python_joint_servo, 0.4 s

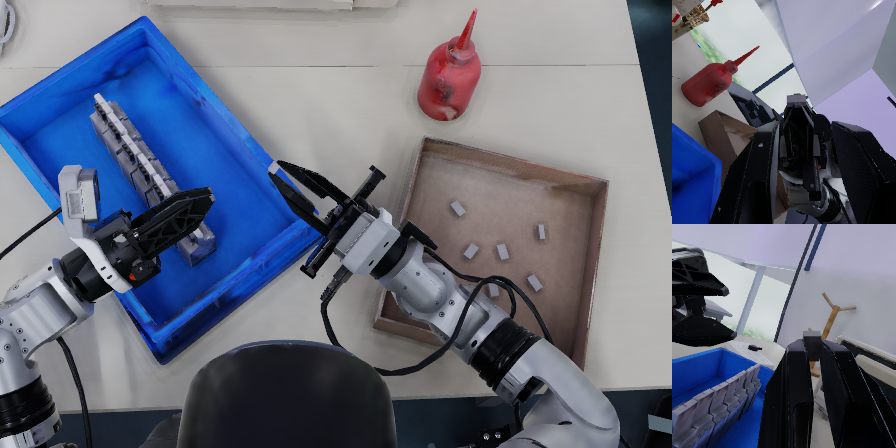R joints -34 -45 49 -4 22 -35 -4, 297 0 175, 49 79 37, 70 -61 37, 8. L joints -13 17 28 -19 -89 69 -18, 272 71 172, 52 -83 20, -55 -14 82, 30. Camera -1 0 861, 34 -6 -94, -1 -100 6
right.servo_j([-0.596, -0.783, 0.858, -0.065, 0.391, -0.608, -0.073])
right.gripper.move(0.008)
left.servo_j([-0.222, 0.299, 0.482, -0.338, -1.557, 1.211, -0.310])
left.gripper.move(0.030)

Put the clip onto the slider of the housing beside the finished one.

right.servo_j([-0.655, -0.716, 0.863, -0.047, 0.377, -0.572, -0.080])
right.gripper.move(0.000)
left.servo_j([-0.266, 0.266, 0.447, -0.325, -1.579, 1.206, -0.254])
